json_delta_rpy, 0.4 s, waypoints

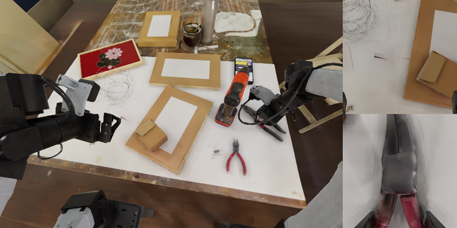R 398 -250 18, 13 18 -97, 76 -65 -2, 44. L 227 249 207, 66 -9 -75, -13 -99 1, 98. Camera 48 0 568, 50 14 -85, 16 -98 -7

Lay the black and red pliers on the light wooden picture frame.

{"right": {"position": {"x": 1.4, "y": -0.5, "z": 32.5}, "rotation": {"roll": -0.1, "pitch": 0.4, "yaw": 0.0}, "grip": 0.00}, "left": {"rotation": {"roll": 0.0, "pitch": 0.0, "yaw": 0.1}}}
